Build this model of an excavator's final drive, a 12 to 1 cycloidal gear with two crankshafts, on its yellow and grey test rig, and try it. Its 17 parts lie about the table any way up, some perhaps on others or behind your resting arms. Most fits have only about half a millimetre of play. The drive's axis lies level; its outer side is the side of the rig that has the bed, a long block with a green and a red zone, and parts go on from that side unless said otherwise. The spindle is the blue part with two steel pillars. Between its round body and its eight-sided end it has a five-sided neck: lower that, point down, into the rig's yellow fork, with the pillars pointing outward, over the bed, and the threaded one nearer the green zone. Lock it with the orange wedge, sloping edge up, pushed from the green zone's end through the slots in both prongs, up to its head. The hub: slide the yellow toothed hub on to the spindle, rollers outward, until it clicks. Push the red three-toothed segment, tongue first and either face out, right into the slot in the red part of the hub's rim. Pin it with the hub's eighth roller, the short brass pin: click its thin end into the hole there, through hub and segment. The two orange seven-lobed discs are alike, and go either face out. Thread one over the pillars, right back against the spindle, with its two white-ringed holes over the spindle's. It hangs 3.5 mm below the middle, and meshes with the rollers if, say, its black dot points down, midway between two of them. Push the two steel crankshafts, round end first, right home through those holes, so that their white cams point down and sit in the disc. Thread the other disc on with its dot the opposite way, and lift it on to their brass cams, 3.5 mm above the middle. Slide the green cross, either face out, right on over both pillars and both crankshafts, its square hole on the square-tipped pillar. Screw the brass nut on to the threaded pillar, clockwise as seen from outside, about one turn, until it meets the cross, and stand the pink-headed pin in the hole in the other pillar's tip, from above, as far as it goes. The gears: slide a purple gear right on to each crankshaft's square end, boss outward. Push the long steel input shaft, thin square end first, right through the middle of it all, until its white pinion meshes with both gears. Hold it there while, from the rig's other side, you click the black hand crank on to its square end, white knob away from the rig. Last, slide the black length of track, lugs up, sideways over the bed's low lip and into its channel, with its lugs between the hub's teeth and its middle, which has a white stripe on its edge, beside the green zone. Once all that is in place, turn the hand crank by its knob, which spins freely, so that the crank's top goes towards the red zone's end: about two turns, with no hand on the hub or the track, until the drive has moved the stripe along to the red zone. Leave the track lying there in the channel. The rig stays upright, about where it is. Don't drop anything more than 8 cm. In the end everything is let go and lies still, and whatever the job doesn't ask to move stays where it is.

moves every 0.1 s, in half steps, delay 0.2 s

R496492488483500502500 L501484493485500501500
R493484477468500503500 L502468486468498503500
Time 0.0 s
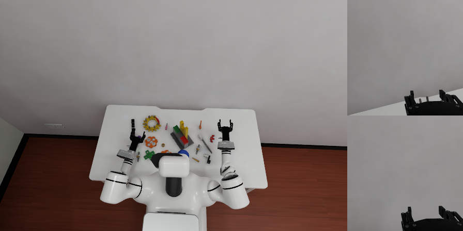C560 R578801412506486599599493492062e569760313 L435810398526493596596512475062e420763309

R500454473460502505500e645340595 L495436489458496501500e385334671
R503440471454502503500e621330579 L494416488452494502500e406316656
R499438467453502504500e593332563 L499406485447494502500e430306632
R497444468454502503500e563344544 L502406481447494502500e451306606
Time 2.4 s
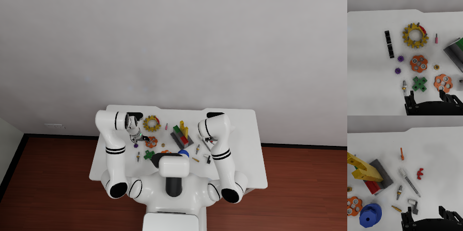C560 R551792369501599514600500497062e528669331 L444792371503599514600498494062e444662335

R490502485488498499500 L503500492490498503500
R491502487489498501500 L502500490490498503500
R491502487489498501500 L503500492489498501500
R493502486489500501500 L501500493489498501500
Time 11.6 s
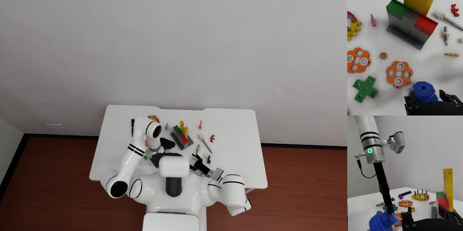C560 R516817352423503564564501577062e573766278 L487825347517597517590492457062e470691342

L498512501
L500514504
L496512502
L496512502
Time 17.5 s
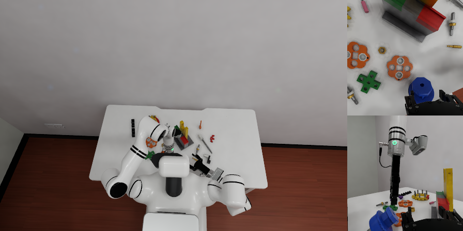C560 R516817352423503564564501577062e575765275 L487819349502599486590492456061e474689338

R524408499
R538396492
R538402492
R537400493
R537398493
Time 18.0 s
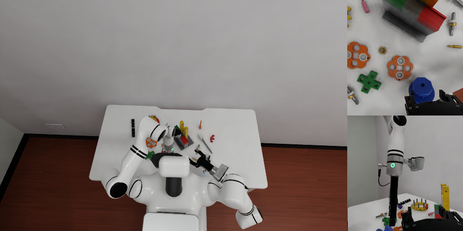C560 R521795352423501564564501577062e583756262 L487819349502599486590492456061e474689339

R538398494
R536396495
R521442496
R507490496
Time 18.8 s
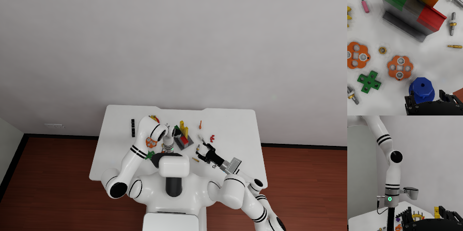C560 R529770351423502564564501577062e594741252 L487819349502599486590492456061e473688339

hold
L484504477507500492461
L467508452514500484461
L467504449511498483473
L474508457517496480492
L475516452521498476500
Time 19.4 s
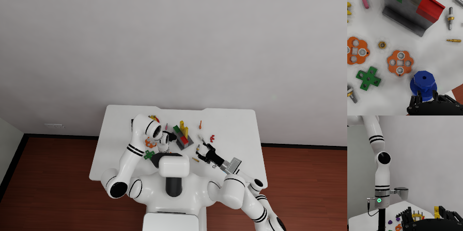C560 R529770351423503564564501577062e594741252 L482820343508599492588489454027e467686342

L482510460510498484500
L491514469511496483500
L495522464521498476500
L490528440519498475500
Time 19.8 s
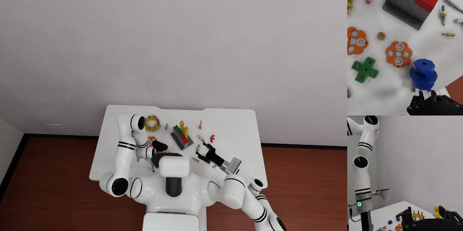C560 R529770351423503564564501577062e594741252 L477823336524597506586482452023e448697350

L490526449516498478500
L494518462510498484500
L507516478513498482500
L515516490519498477500
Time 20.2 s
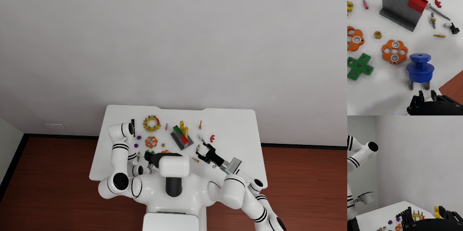C560 R529770351423503564564501577062e594741252 L475829326538591517583475450023e433720351

L508512489511498486500
L511506499507500492500
L517502511509500491500
L513504509507498492500
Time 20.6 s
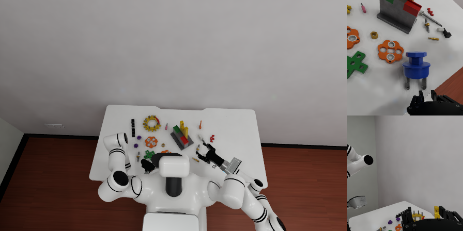C560 R529770351423503564564501577062e594741252 L478831325548584526580471447023e425733346

L512504510505498493500
L512502510505500493500
L511502508506500495500
L510502506506500495500
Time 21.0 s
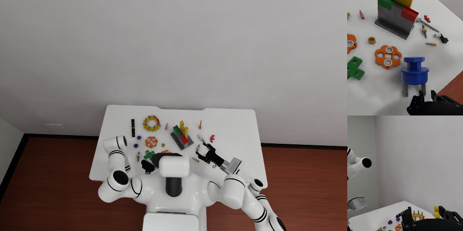C560 R529770351423503564564501577062e594741252 L481832327552580530578470446023e424736344

L506502504
hold
hold
hold
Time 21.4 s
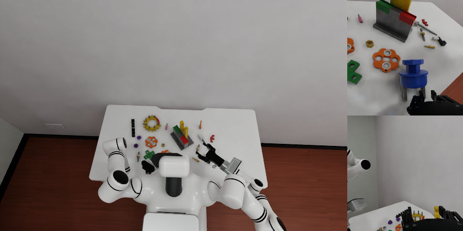C560 R529770351423503564564501577062e594741252 L482832328554578532577469444023e424738343

L510512506
L517524511500498500500
L516518510
L513514509
L513516509501498502500
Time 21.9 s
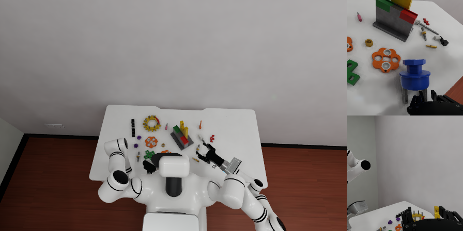C560 R529770351423503564564501577062e594741252 L484835329554578532578469445023e425739342

L515514508
L511506503
L507506505
L508508507
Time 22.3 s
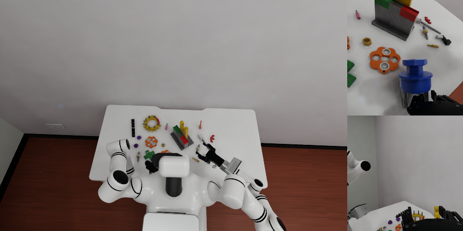C560 R529770351423503564564501577062e594741252 L486838330553578533579470446023e427741342

L508506507
L510506506
L510510506
L507506505
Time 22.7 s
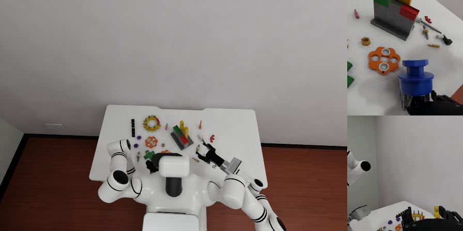C560 R529770351423503564564501577062e594741252 L487840331552578533579470446023e428741342

L504502503500500500492
L504502503500500500492
L504500503502500499480
L504498503502500499485
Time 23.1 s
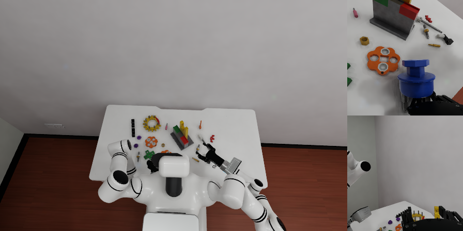C560 R529770351423503564564501577062e594741252 L487841331553578533578470446016e429741341

L502498504500500500487
L502498504500500500487
L502498504500498500487
hold
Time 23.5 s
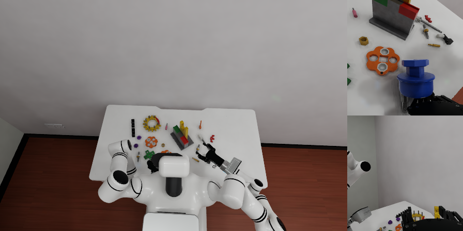C560 R529770351423503564564501577062e594741252 L488841331553578533578470445014e429742341

hold
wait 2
L502488499
L500478500
L499460503
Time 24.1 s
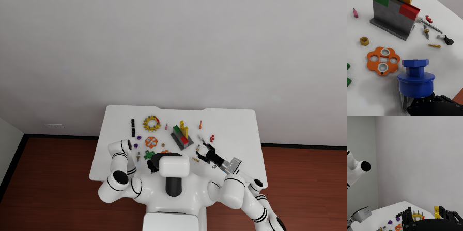C560 R529770351423503564564501577062e594741252 L488840331552578533579470446014e429741342

L498448505
L498466505
L496490506
hold
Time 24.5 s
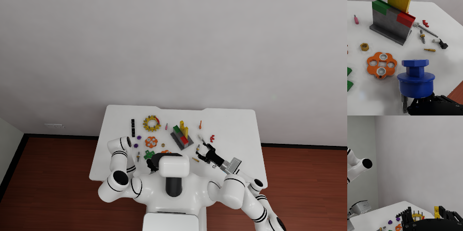C560 R529770351423503564564501577062e594741252 L488832331553578533579470446014e429738344

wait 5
R479502506489494492500 L490488512515506503490
R457502513478488484500 L482476523529512508490
R449500515476484479500 L481472523531514509490
R449502515477482476500 L482470523531514509490
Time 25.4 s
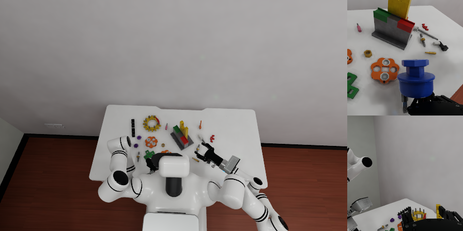C560 R524770352421511560561506579062e599736257 L486830335551576540577479440014e429738344

R449502515479482477500 L481470525532512510490
R452500516479482477500 L481470525531512509490
R452498516479482477500 L481470523533514508490
R451496518481480476500 L481472525534514510490
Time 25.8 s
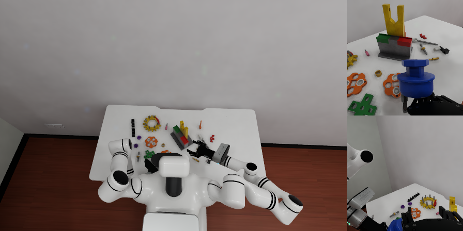C560 R513772355418533546553515583062e610722279 L481823341551569552571501430014e430741342

R450494521481480476500 L481472525532512510490
R449490524483482475500 L481470525532512510490
R446488525484482477500 L480470526532510510490
R443484525485482479500 L481470525532510510490e479512486
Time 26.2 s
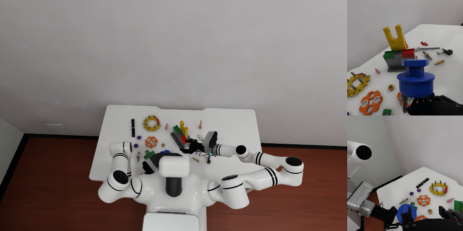C560 R504773357421554528547524585062e608701309 L477817347551559563562525426014e429744340

R440486519482482478500 L481470525532510510490e473510487
R438488516480480479500 L474470529531508513490
R438488514480480479500 L475468531532506515490
R439494509477482478500 L477468530532506515490
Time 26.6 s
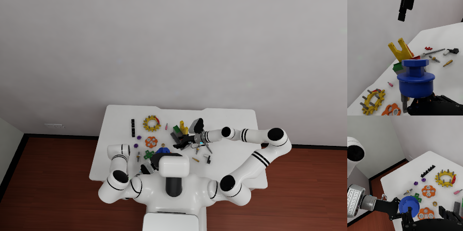C560 R494772362429569510542531585062e590684329 L473811352551548571553548430014e426746338

R438496507477482478500 L480470526532506515490e463506485
R442498505477482476500 L480470526532504515490e455504482
R443500502475482477500 L473470530532500515490
R442500500475484477500e367548539 L477468530533502517490
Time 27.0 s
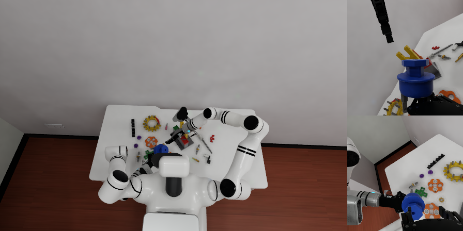C560 R483771366441580491540538583062e568681340 L468804358550536579543569442014e423747336

R462504492484490486500 L478468527531502518490e473502487
R485506488495494496500 L480468526531500518490e465500484
R500504496 L473470530531498518490
L474468529531498518490
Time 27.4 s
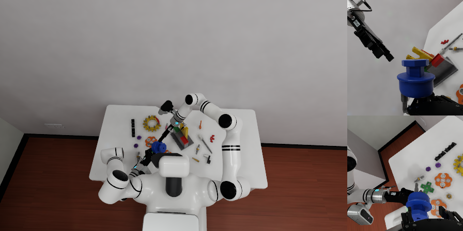C560 R476771366450584478538544581062e551686346 L464798364547523585531586460014e418747334

L476466528531498518490
L477470525532498519490e469502482
L481472523530498519490e462500479
L477476521525498514490
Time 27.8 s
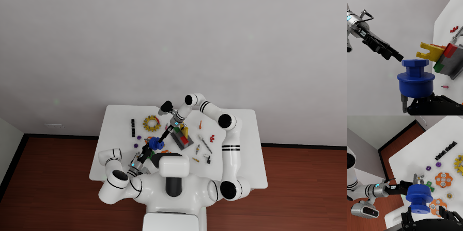C560 R476771366450584478538544581062e551686346 L460791370545508589518597482014e415748332

L482480518521498510490
L491488509512498505490
L493490508509498504490e471496483
L493490508510498506490e464496478
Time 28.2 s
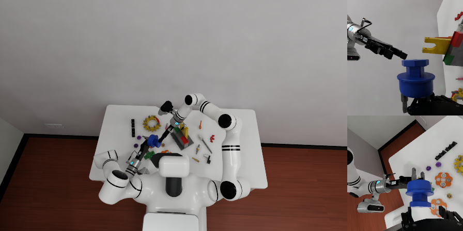C560 R476771366450584478538544581062e551686346 L456788373543500590510599496014e410747329

L485490510510498506490
L488490508510500506490
L491490509512500505490
L491488509512500505490e479500481
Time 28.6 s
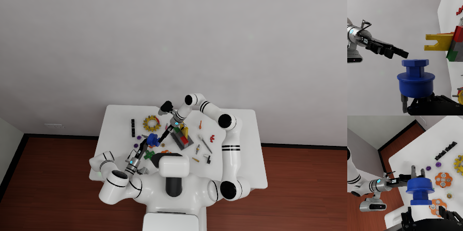C560 R476771366450584478538544581062e551686346 L455786375543495590505600503014e406747327

L496492505506498504490e474498480
L494498501
hold
hold
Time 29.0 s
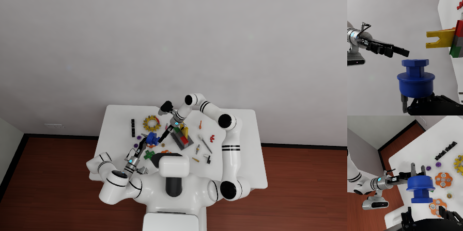C560 R476771366450584478538544581062e551686346 L454784376543492590502600508014e404747325

hold
R491514496
R485526492
R488522490
R490520494
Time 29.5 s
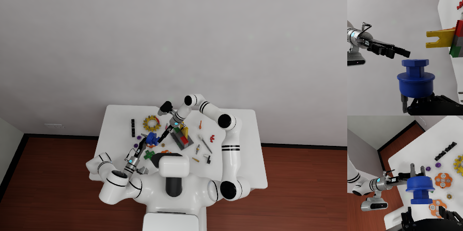C560 R474773365450584479538543582062e550687346 L454784376543492590502600508014e404747325

R488520495
R490520494
R495512496
R495510496
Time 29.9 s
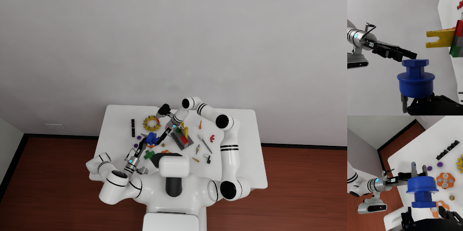C560 R472777364450584479538543582062e548689346 L454784376543492590502600508014e404747325

R494512496
R495512496
R495512496
R494512496
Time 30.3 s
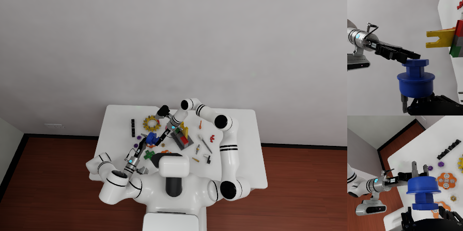C560 R471779364450584479538543582062e547690347 L454784376543492590502600508014e404747325

R495510494
R496506497498500501460
R499502498498500501460
R500502500500500500460
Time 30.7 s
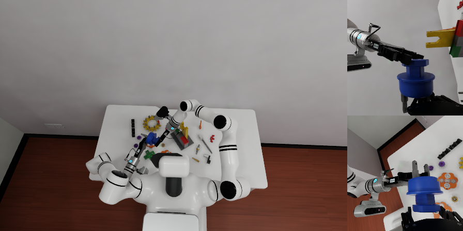C560 R470780363450584478538544581053e547691347 L454784376543492590502600508014e404747325

R500500500500500500460
R500500500500500500460
hold
hold
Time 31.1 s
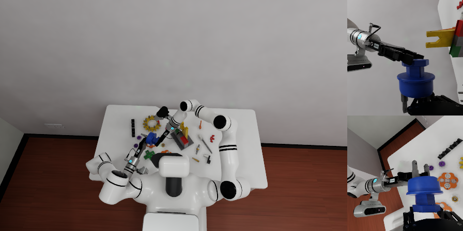C560 R470781363450584478538544581054e547691347 L454784376543492590502600508014e404747325

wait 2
L500500500502500499515
L500500500502500499515
L500500500500500500512
L502506499
L502506499
L500504500
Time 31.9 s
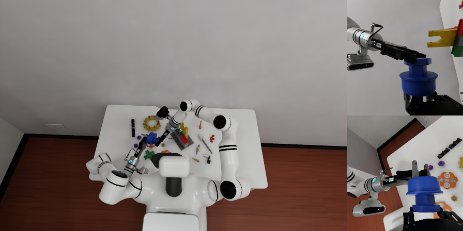C560 R471781363451584478538543582054e547691347 L454784376543491590503600509027e404747324

hold
L498504492
L493502486
L490502480
L490502480e477502473
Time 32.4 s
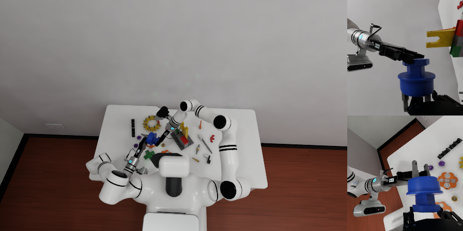C560 R470781363450584478538544581054e547691347 L453784375543492590502600508027e403747323

L489502479e476502470
L486504480
L489502483
L492500484
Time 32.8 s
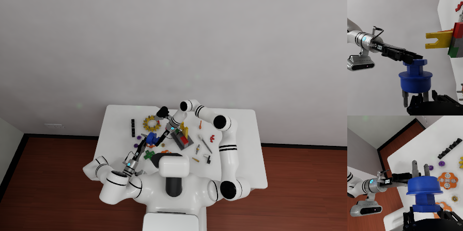C560 R470781363450584478538544581054e547691347 L452785371543492590502600508027e400748319

L493500486e482500478
L491502487e480498474
L488502486
L493502490
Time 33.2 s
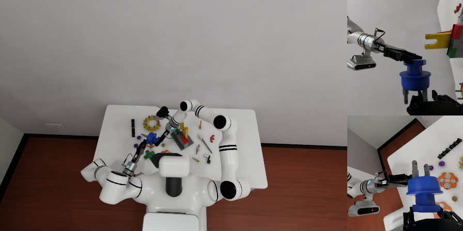C560 R470781363450584478538544581054e547691347 L450785368543491590502600508027e398748316

L496500497
hold
hold
hold
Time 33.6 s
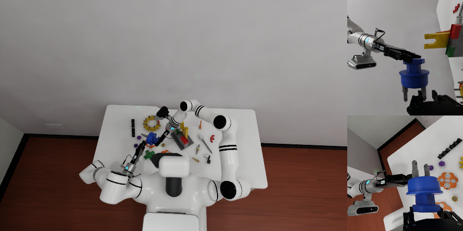C560 R470781363450584478538544581054e548691347 L450785367543492590502600508027e397748315

R515500512513492503490
R529500526525484505490
R540498538530482507490
R539496541530482507490
R541498540530484507490
R538498539530484507490
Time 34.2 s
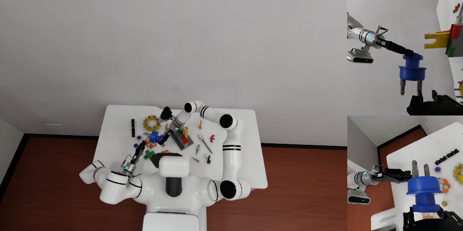C560 R476780368449585488524528593054e555688346 L449785367543492590502600508027e397748315

R541498540530482507490
R540498538530482507490
R541498537530484505490
R540498538530484505490
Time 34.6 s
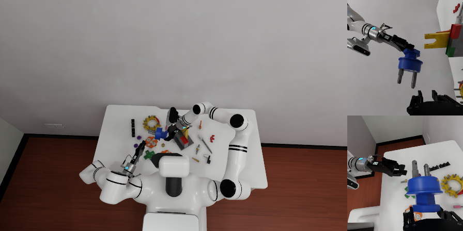C560 R483780375445584497510510599054e564687345 L449785367543492590502600508027e397748315

R540498538530484502490
R541500537530484502490
R540498538530484502490
R541500537530484501490
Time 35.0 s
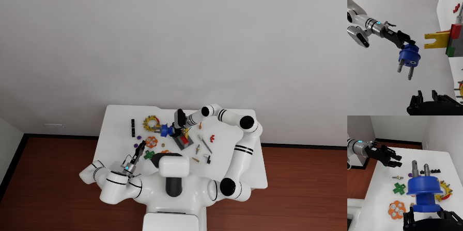C560 R490780381442581508497488599054e573689342 L449785367543492590502600508027e397748315

R541500535531484500490
R541500535531486500490
R543500536532486497490
R541498535532486497490
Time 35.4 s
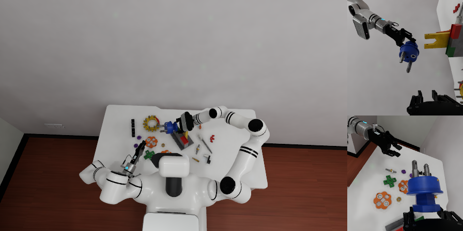C560 R497779388440578518484466593054e581691339 L449785367543492590502600508027e397748315

R540498534532486497490
R541500535532486497490
R542502535532486497490
R539502532528488497490
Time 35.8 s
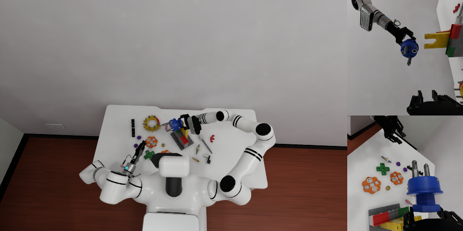C560 R505778396438572530470443577054e589696335 L449785367543492590502600508027e397748315

R529504521517494498490
R522508516513494498490
R519512515515492499490
R518512513511496499490
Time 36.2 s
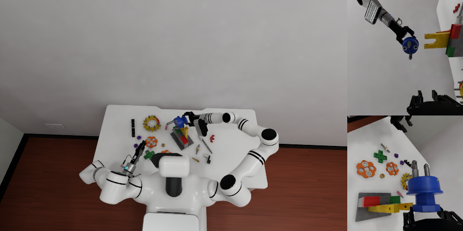C560 R511778401436568536464432564054e594701332 L449785367543492590502600508027e397748315

R509516504
R501514502
R500516500
R503516501
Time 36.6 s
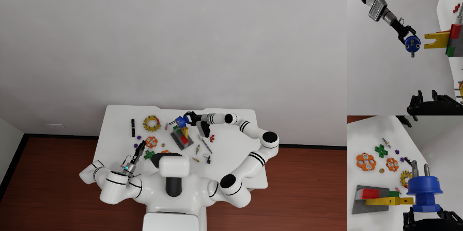C560 R513781402436566538463429560054e596706331 L449785367543492590502600508027e397748315

R504518503
R501514502
R501508502
hold
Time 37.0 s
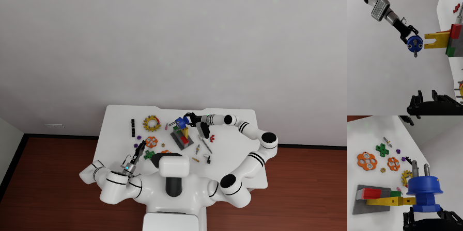C560 R513784403436566538463429560054e595707331 L449785367543492590502600508027e397748315

hold
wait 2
R500504500
R500508500
R502512499
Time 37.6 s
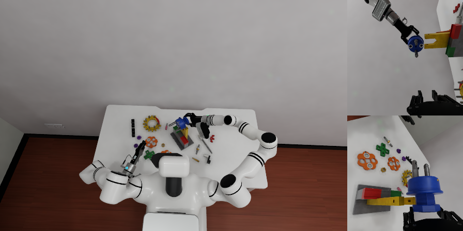C560 R513784403436566538463429560054e595708331 L449785367543492590502600508027e397748315

R502514499
R500512500
R500510500
R502512499
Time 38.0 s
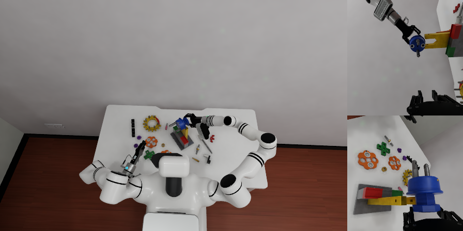C560 R513786403436566538463429560054e595710331 L449785367543492590502600508027e397748315

R500512500
R500506500
hold
hold
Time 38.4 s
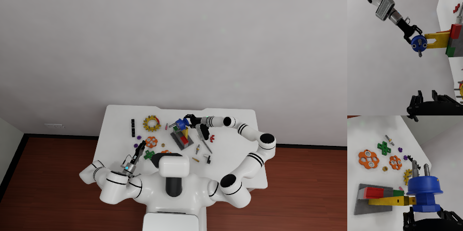C560 R513788403436566538463429560054e595711331 L449785367543492590502600508027e397748315

hold
R501504502
R503508501
R500510500
R500510500
R500510500
